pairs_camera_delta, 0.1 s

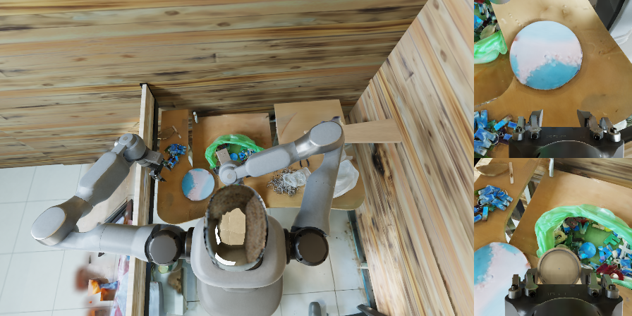R -70 39 1203, -18 -5 98, 92 -37 14, 60. L -335 85 1200, 21 44 87, -31 88 -37, 54. Camera 1258, -2 -39 -92

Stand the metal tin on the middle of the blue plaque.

R: position x=-57 y=+30 z=+3 rotation rx=-0.1 ry=-4.5 rz=-10.6 grip=-14 | L: position x=+0 y=+0 z=+0 rotation rx=-0.1 ry=+0.0 rz=+0.0 grip=+1
